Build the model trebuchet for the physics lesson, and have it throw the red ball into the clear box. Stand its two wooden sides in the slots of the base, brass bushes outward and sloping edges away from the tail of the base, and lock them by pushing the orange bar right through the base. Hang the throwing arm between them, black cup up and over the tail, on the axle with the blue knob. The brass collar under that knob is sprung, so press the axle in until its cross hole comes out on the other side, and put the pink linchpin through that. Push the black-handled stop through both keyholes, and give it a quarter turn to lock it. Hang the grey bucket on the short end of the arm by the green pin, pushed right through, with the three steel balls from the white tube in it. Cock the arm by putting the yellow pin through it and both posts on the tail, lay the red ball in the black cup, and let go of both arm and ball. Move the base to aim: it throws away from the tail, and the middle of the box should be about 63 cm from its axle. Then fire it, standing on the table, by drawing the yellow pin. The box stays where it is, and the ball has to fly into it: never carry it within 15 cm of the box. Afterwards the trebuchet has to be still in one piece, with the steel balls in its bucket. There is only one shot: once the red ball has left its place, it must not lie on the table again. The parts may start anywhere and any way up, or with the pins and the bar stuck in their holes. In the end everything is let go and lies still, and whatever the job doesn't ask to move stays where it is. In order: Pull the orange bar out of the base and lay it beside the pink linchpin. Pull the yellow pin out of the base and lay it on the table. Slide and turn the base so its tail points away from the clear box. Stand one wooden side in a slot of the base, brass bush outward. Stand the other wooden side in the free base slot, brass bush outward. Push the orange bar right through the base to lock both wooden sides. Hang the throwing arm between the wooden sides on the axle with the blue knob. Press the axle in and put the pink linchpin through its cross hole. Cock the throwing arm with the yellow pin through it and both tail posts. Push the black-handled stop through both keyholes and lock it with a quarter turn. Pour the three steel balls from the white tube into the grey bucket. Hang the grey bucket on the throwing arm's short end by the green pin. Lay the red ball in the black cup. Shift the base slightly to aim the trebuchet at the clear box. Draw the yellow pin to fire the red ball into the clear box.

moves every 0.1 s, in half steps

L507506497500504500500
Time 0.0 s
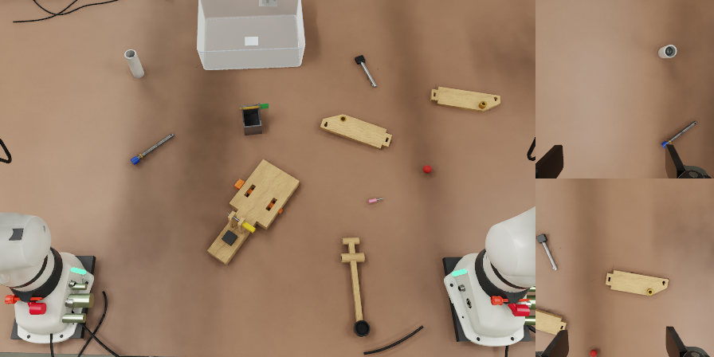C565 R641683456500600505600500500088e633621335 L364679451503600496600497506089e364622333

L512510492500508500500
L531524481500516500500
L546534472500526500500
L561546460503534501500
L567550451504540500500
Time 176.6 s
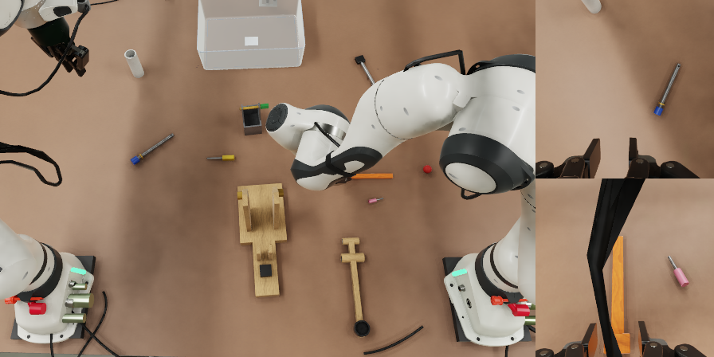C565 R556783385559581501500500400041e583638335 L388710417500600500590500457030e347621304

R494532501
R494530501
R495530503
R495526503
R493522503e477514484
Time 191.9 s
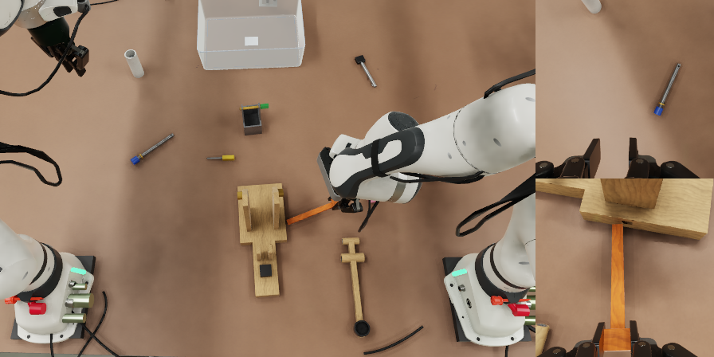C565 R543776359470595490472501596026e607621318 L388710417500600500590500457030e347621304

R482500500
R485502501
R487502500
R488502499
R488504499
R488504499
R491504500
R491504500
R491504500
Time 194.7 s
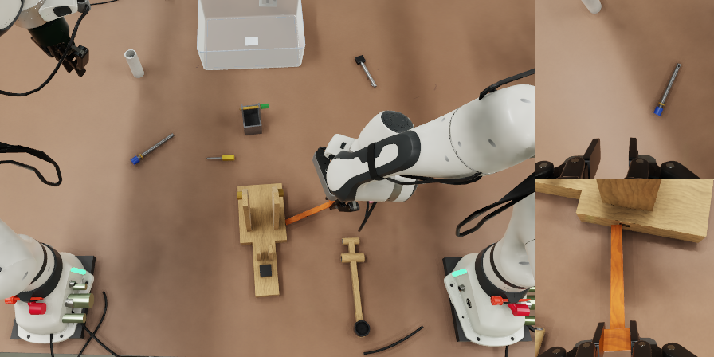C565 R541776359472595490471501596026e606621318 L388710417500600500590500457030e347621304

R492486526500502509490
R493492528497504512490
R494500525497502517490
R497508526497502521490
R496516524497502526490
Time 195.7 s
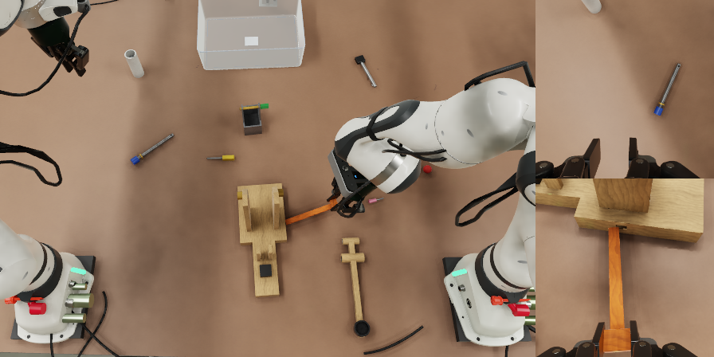C565 R542782360454587486475502597026e600624321 L388710417500600500590500457030e347621304

R488500497502518508490
R487496491502520508490
R483492488504520509490
R481490487504520509490
R480490485504520509490
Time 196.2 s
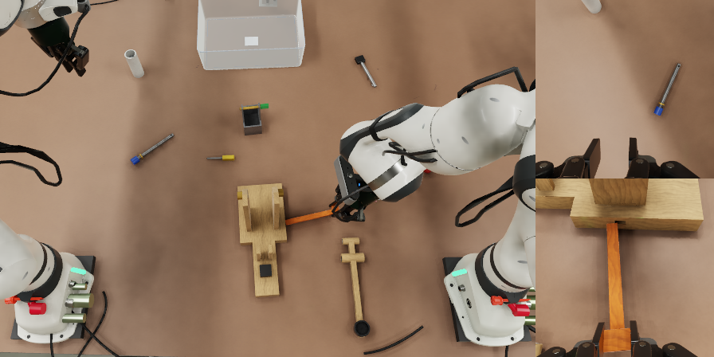C565 R543784357450586490485502599026e599624321 L388710417500600500590500457030e347621304

R477490484504518509490
R475490485503516512490
R472490487503514512490
R472490491503510512490
R470490497503504512490
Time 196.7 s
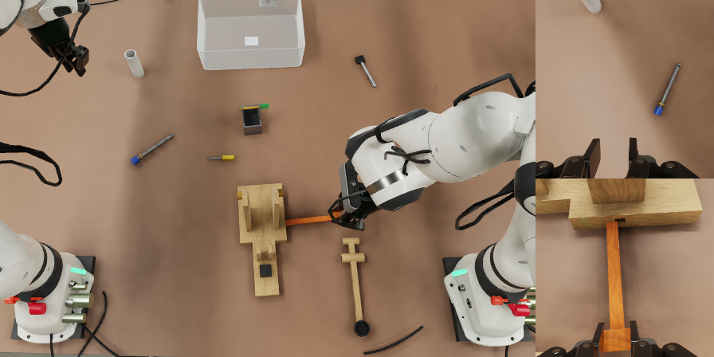C565 R544786353448585497496502600026e598625319 L388710417500600500590500457030e347621304

R469492499503500512490
R468488506503494512490
R467486514502488510490
R466484516502488510490
R464484513501490513490
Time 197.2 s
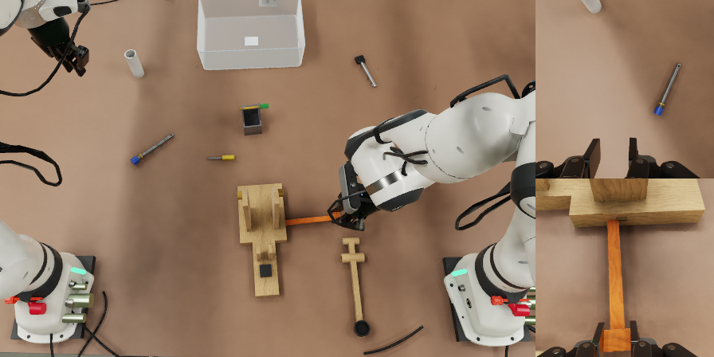C565 R544786353448585496494501600026e597625319 L388710417500600500590500457030e347621304

R463484506501496513490
R465484505500498513490
R463482506501498513490
R463482506501498513490e501498493
R463482506501498513490
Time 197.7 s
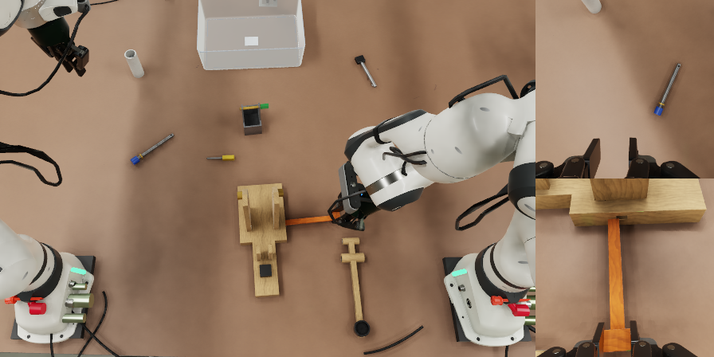C565 R544787353448585496494501600026e597625319 L388710417500600500590500457030e347621304

R463482506501498513490
R465480505501498513490
R465480505501498513490
R465480505501498513490
R465480505501500513490
R465480505501500513490
R465480505501500513490
R465480505501498513490
R465480505501498513490
R500500500500500500490
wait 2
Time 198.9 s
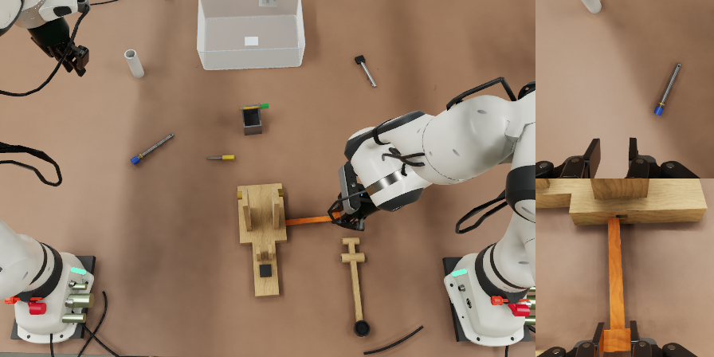C565 R544787353448585496494501600026e596626319 L388710417500600500590500457030e347621304

hold
hold
hold
hold
hold
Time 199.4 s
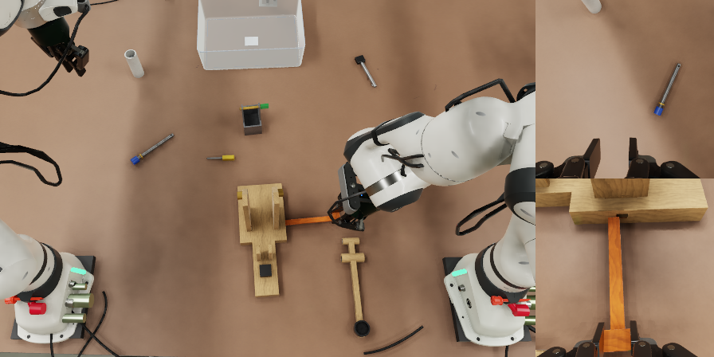C565 R544787353448586496493501600026e595626318 L388710417500600500590500457030e347621304

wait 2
R503498501
R507498501
R519498502
R528498502
R537496504
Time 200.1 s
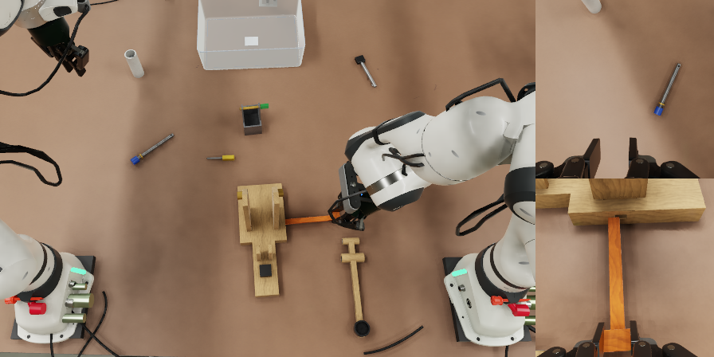C565 R544787353448585496494501600026e596626318 L388710417500600500590500457030e347621304

R546494503501496497490
R542484505502490490490
R534474506504484485490
R521460512505480478490
R511450519507478472490
